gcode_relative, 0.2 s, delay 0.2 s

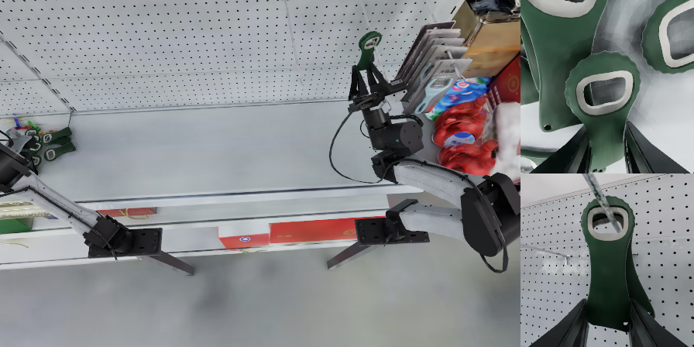R 311 -262 355, 82 28 49, 31 -95 2, 35. L 243 741 10, 0 -1 -100, -11 -99 1, 30. Camera -187 -3 928, 39 -1 -92, -4 -100 -1

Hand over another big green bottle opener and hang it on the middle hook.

T1 G91 G1 X0.0 Y0.0 Z0.0 A0.0 B0.0 C0.0 S0.0
T2 G91 G1 X0.0 Y0.0 Z0.0 A0.0 B0.0 C0.0 S0.0
